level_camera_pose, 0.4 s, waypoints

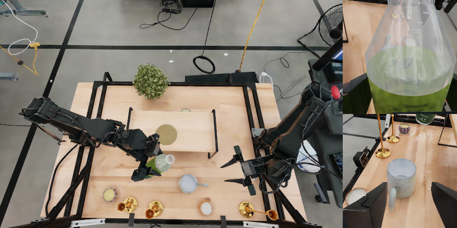R 210 731 75, -89 43 -17, -20 -3 98, 45. L -42 681 97, 70 61 -38, -24 -30 -92, 62. Camera 928, 0 91 42, 100 0 0
R553683269411543483480497598045 L489670274570561462476470408062

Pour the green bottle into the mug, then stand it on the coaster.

R553683269411543483480497598046 L492675271569560460473469409021
